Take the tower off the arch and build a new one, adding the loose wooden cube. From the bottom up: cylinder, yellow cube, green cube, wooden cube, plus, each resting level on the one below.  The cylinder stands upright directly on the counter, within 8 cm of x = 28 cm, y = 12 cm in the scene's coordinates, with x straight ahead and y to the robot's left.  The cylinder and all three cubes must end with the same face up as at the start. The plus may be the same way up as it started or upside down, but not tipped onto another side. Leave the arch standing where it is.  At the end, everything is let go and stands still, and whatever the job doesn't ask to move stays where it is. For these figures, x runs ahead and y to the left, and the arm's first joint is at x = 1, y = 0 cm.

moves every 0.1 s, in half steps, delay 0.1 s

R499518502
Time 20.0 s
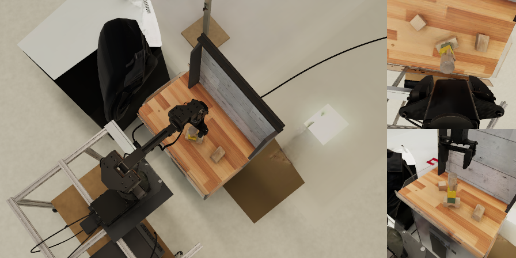C577 R499812321496599486422506563056

R496542499
R497550503508490500500
R493552498511482501500
R493538496511486501500
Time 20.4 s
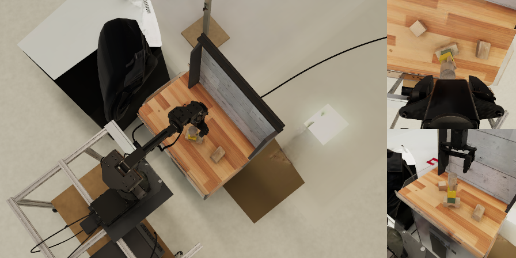C577 R499819322500600491418505558056

R495532495512486499500
R495530497512486499500
R494526493511488501500
R497518495509490502500
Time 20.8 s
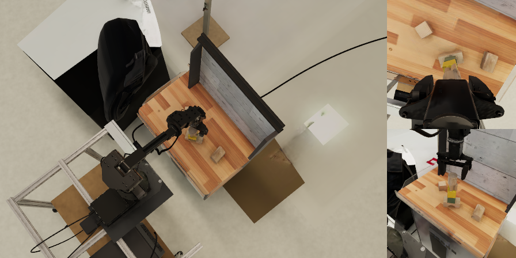C577 R499824324501600498412502548056

R496518493
R496520493
R496522493
R496520493
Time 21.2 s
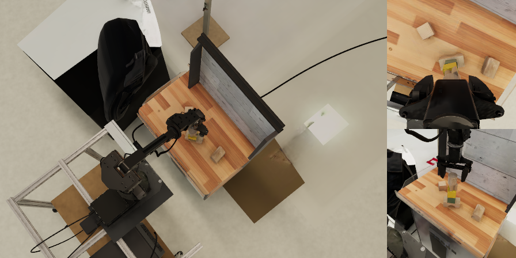C577 R499826323503600501411502546056

R496514493
R496510493
R496508493
R494508493
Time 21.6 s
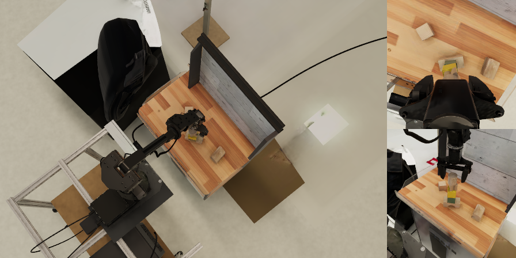C577 R499827323503600502411502546056

R496508493
R497506497
R498504499
hold
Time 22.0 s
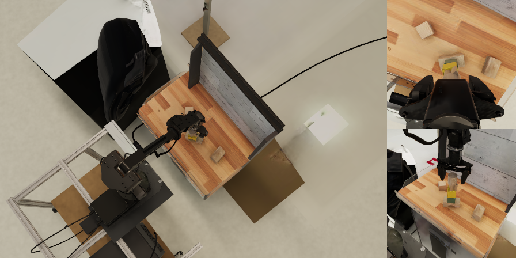C577 R499828323502600501411501546056

hold
hold
R500502498500500500462
R500500500500500500462
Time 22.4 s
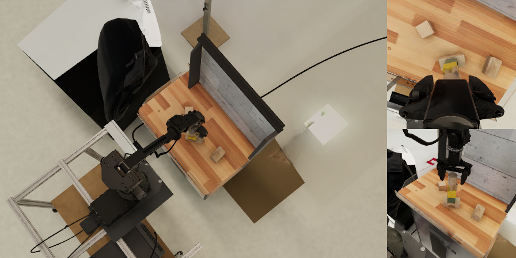C577 R499828323502600501411501546043

R500500500500500500475
R500500500500500500491
R500500500500502500491
R502500500500500500491
R496478501
R493458504
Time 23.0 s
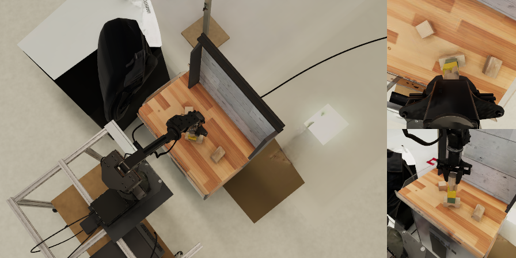C577 R498828322501600501411500546027

R467474516
R448492531503498497490
R446502530501494498490
R451522527500492500490
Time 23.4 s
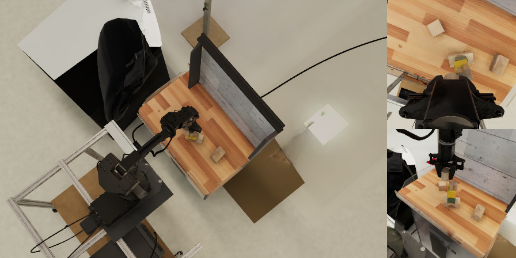C577 R491825326500600500411500545027

R455540526501494498490
R452550524500494500490
R460558520498492500490
R466568514498490500490
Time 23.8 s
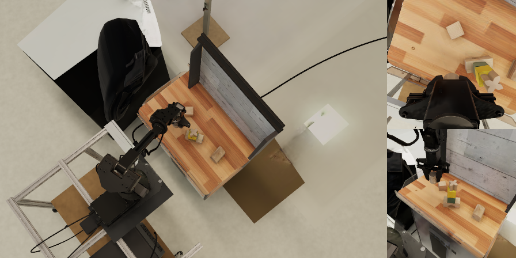C577 R483834331502600503409500541027

R474560511498492500490
R481556505498494500490
R487552505498494500490
R490544500496494501490
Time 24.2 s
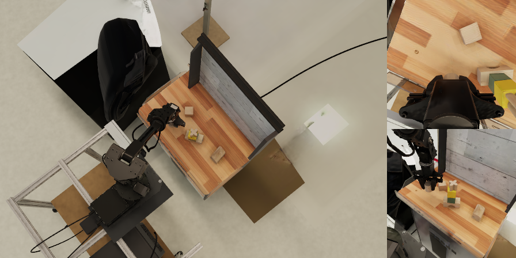C577 R480845333502600503407500537027

R494534500
R494528501500496500490
R496524501
R496522499
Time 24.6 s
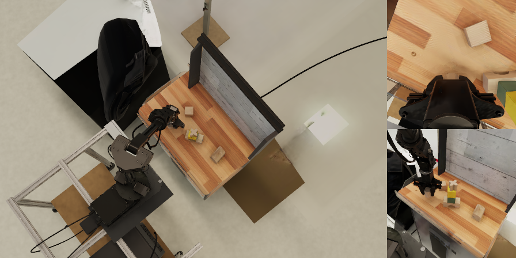C577 R479851333501600503407500536027

R496512501
R496510501
R499514502
R498516500
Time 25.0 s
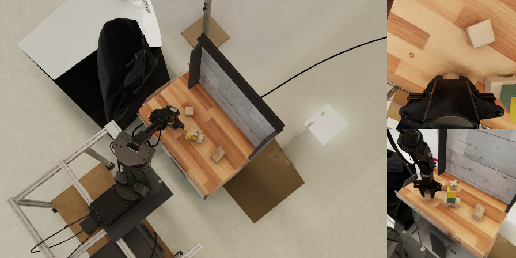C577 R479854333501600503407500536027

R496516501
R498510500
R498506500
hold
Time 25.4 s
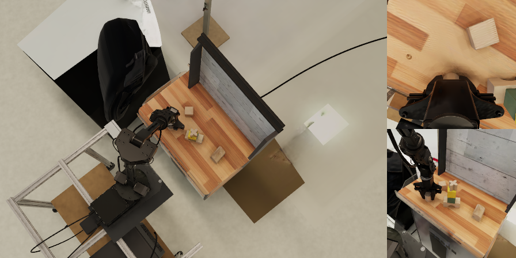C577 R479856333501600502407500536027

hold
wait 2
R498502500
R498506500
R498504500500498500530
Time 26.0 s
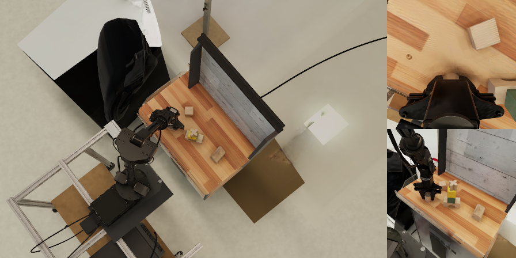C577 R479856333501600502407500536027

R498502500498498500530
R500500500498500500521
hold
hold
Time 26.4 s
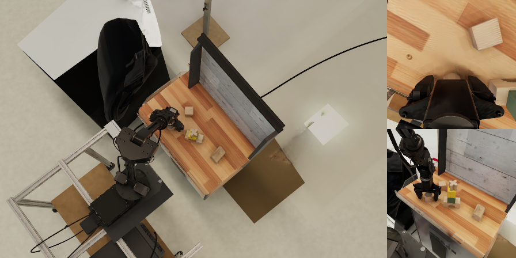C577 R479857333501600502406500535055

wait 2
R500480500
R500460500
R502434500500496500500
R506412500503492497500
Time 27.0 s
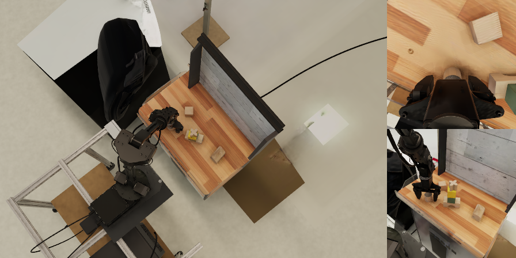C577 R478852331499600498406500535055

R515398501505488497500
R524392496505484497500
R542398487505484497500
R556406478505486497500
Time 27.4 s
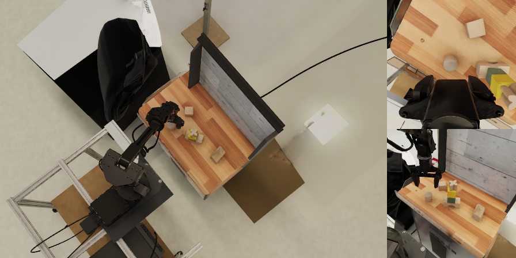C577 R481832330499600499403499524055

R567442469503490497500
R570474466503490497500
R551492471
R539508476500496500500
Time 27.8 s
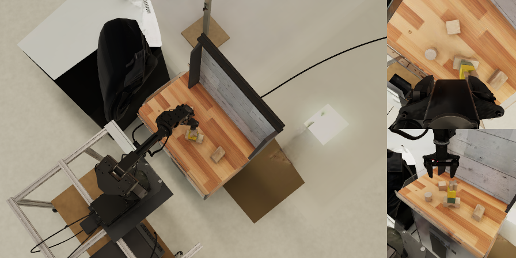C577 R493824325501600502401501516055

R531522482500490500500
R527526483498492500500
R518524489
R511524493500496500500
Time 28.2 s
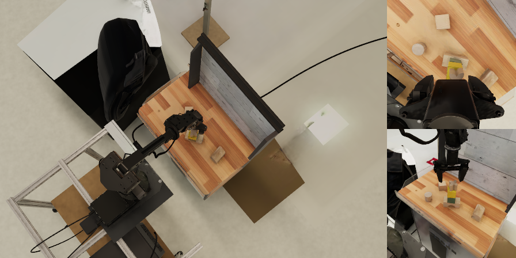C577 R498828323501600501401501510055

R507522496
R504520493
R503516497
R501516498
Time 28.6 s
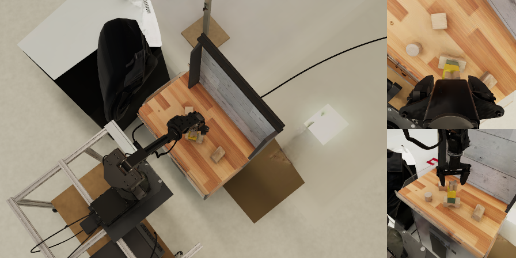C577 R499832323502600501400501508055

R501516498
R501516496
R501510498
R501504498
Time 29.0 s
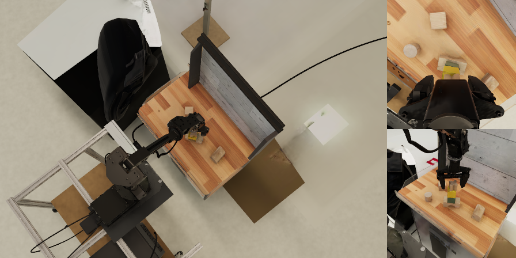C577 R499834323501600501400501508055

hold
hold
hold
hold
hold
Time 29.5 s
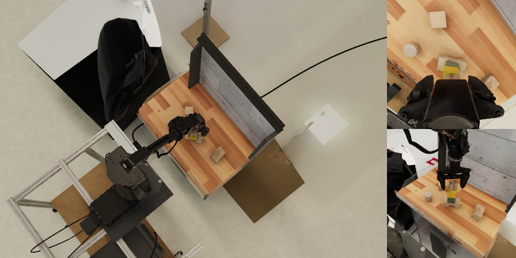C577 R499834322501600501400501508055

hold
R500500500500498500460
R500500500500498500460
R500500500500500500473
R500500500500500500491
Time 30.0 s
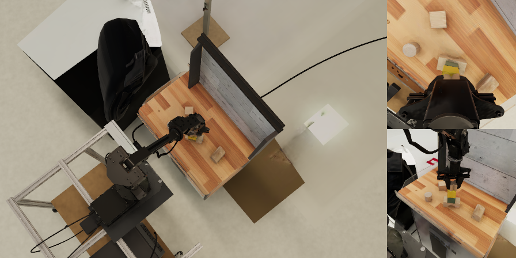C577 R499834322501600501400501507024

R500500498500500500491
R500500500500500500491
R502480501
R504460501
R525464518500502500490
R551470539501504498490
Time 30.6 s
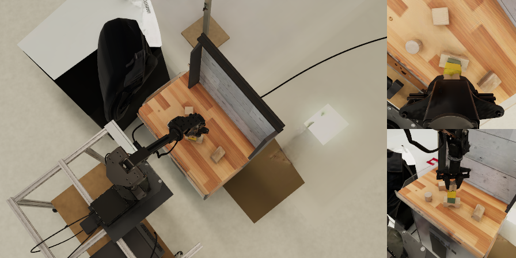C577 R500831323501600501400501508024

R538482530
R528522522499506502490
R532544523498508500490
R535548524498508500490
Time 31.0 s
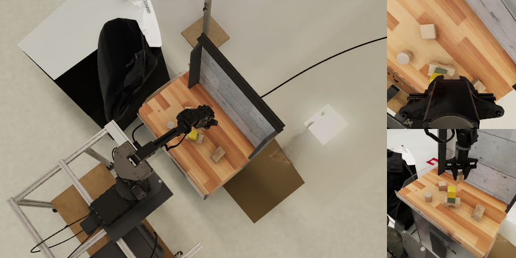C577 R507833329501600501400501509024

R525558518498510500490
R520564514500510500490
R513548509500506502490
R507542504499508502490
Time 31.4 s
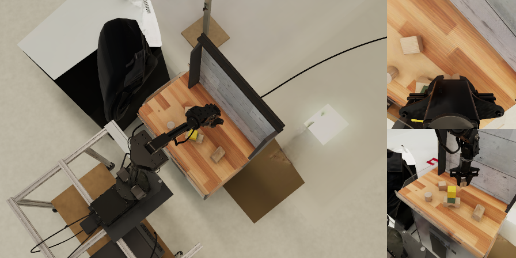C577 R511844331500600500401500514024

R506538507500510498490
R503534505500510500490
R502530501500506500490
R500524502
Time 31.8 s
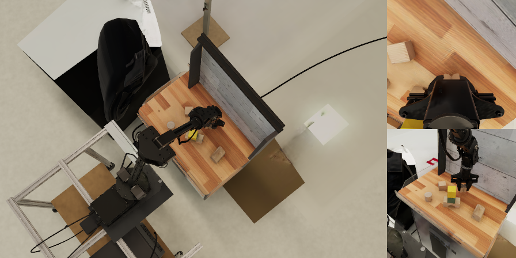C577 R513850332501600501402501519024

R500520502500504500490
R500516502
R501514504
R500514502
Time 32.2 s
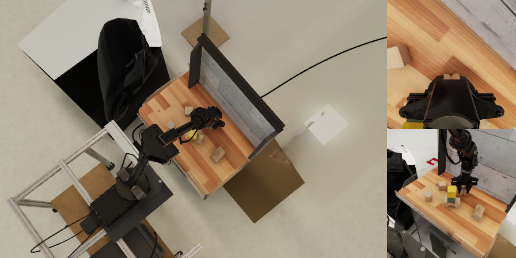C577 R513854333501600501402501520024

R500516502
R500514502
R499508502
hold
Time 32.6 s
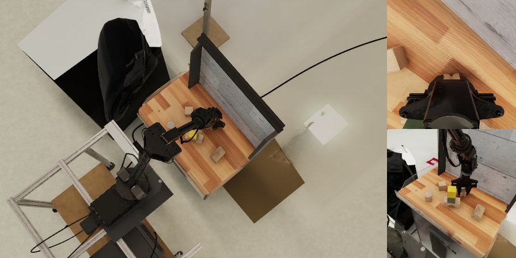C577 R513856333501600501402501520024

hold
hold
R500502502
R500506502
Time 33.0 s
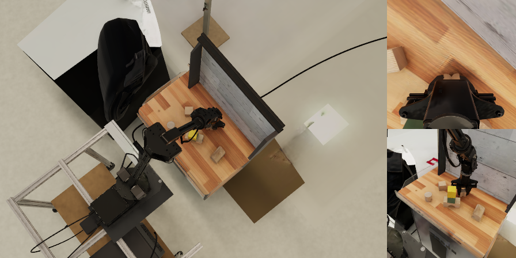C577 R513856333501600501402501520024

R500504502500502500533
R500502500500502500533
R500500500502502500523
R500500500500500500505
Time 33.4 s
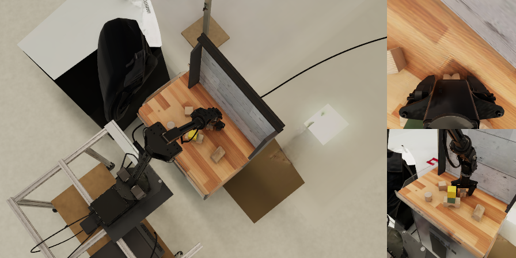C577 R514857333502600501402501521055

hold
hold
R500478500
R500458500
R500432498
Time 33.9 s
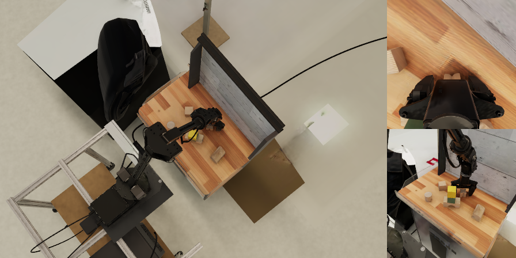C577 R513855332499600500402500521055

R500408500
R490396494
R485388491
R466420480
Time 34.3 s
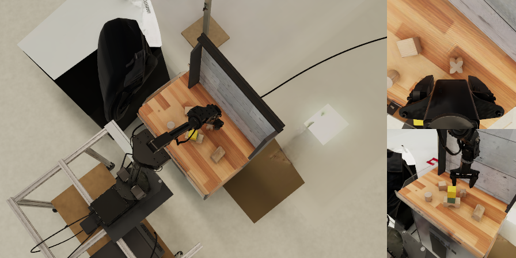C577 R510838330498600499402498522055

R451454469503500495500
R458480473
R469504481
R473520484
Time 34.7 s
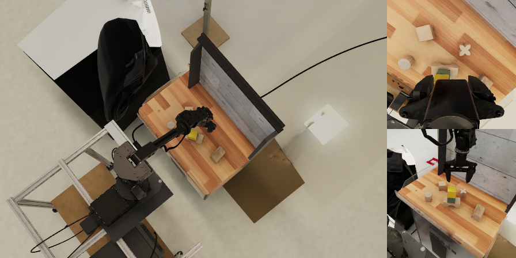C577 R503832325500600500403500523055

R474522486
R481520490
R488518495
R490518494
